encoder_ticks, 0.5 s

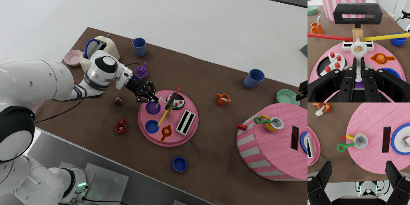R joints 5 -5 -5 -91 1 88 7, 532 -380 387, 4 3 -100, -9 -100 -3, 88. L joints -14 7 2 -126 -72 107 131, 490 116 138, -12 -90 -42, -99 13 1, 10. Camera 151 -4 859, 40 16 -90, 36 -93 -1
2107,1994,1996,1018,2058,3049,2127,88,1893,2132,2071,611,1225,3266,3540,10

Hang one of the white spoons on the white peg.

2107,1994,1996,1018,2058,3049,2127,88,1890,2135,2066,613,1221,3275,3538,0
